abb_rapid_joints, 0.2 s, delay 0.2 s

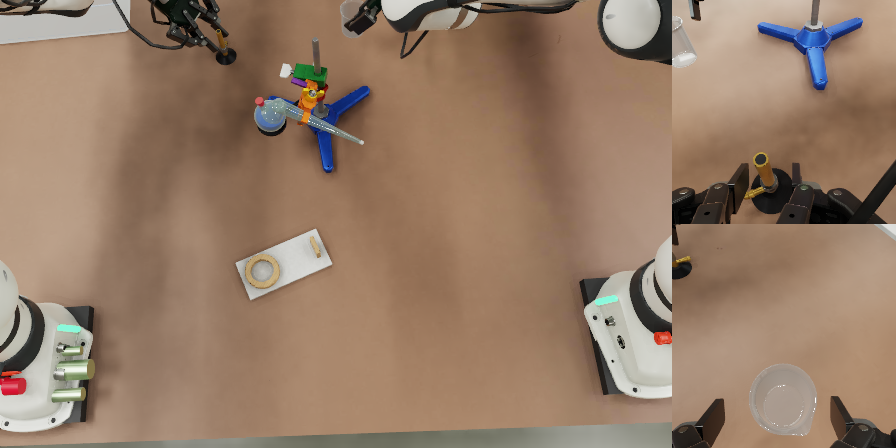R joints 13 52 23 -92 10 171 -47, 662 -78 68, 28 50 -82, 88 -48 1, 88. L joints 2 57 -22 -77 -29 116 123, 618 221 57, -33 -61 -72, -88 47 0, 41. Camera -185 -6 1067, 34 0 -94, -5 -100 -2
T_ROB_R: MoveAbsJ [12.7,51.6,23.3,-92.2,10.4,170.6,-47.4], vmax, fine, tool0;
T_ROB_R: g_MoveTo 88.5;
T_ROB_L: MoveAbsJ [1.7,57.2,-22.1,-76.9,-28.7,116.0,123.5], vmax, fine, tool0;
T_ROB_L: g_MoveTo 40.6;

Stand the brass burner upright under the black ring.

T_ROB_R: MoveAbsJ [13.1,54.9,23.5,-88.2,10.3,170.1,-47.7], vmax, fine, tool0;
T_ROB_R: g_MoveTo 88.2;
T_ROB_L: MoveAbsJ [1.6,58.0,-22.2,-76.1,-28.7,115.9,123.6], vmax, fine, tool0;
T_ROB_L: g_MoveTo 35.9;
